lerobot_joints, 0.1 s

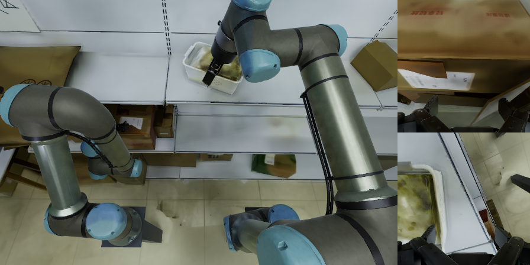R joints 101 -100 84 -92 -82 -52, 437 -48 674, 24 19 -95, -89 44 -14, 87. L joints 85 -56 149 -233 -85 -3, 498 418 243, 77 2 -64, -3 100 0, 88. Camera -80 9 1193, 48 -2 -87, 0 -100 2
{"right_j1.pos": 100.7, "right_j2.pos": -99.6, "right_j3.pos": 84.4, "right_j4.pos": -91.6, "right_j5.pos": -82.1, "right_j6.pos": -52.0, "right_grip.pos": 99, "left_j1.pos": 85.0, "left_j2.pos": -56.0, "left_j3.pos": 148.6, "left_j4.pos": -233.0, "left_j5.pos": -85.3, "left_j6.pos": -3.3, "left_grip.pos": 100}

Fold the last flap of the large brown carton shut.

{"right_j1.pos": 100.7, "right_j2.pos": -99.6, "right_j3.pos": 84.4, "right_j4.pos": -91.6, "right_j5.pos": -82.1, "right_j6.pos": -52.0, "right_grip.pos": 100, "left_j1.pos": 88.9, "left_j2.pos": -48.8, "left_j3.pos": 146.1, "left_j4.pos": -236.4, "left_j5.pos": -95.7, "left_j6.pos": -1.1, "left_grip.pos": 100}
